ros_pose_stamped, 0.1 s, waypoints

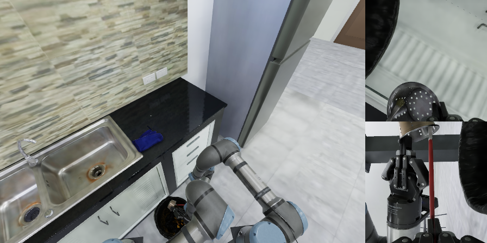R 293 -78 -421, -84 54 1, -1 -1 -100, 5. L 265 89 -374, 58 81 -7, -40 36 84, 6. Camera -53 5 872, 68 -3 -73, -8 -100 -3
right_pose: {position: {x: 0.2926, y: -0.0785, z: -0.4212}, orientation: {x: -0.622, y: -0.331, z: 0.344, w: 0.621}}
right_gripper: {position: 0.0047}
left_pose: {position: {x: 0.2646, y: 0.0893, z: -0.3741}, orientation: {x: 0.020, y: 0.732, z: 0.563, w: 0.383}}
left_gripper: {position: 0.0061}

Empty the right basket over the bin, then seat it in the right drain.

right_pose: {position: {x: 0.2818, y: -0.0876, z: -0.4212}, orientation: {x: -0.622, y: -0.332, z: 0.344, w: 0.621}}
right_gripper: {position: 0.0004}
left_pose: {position: {x: 0.2641, y: 0.0898, z: -0.3731}, orientation: {x: 0.020, y: 0.727, z: 0.568, w: 0.386}}
left_gripper: {position: 0.0001}
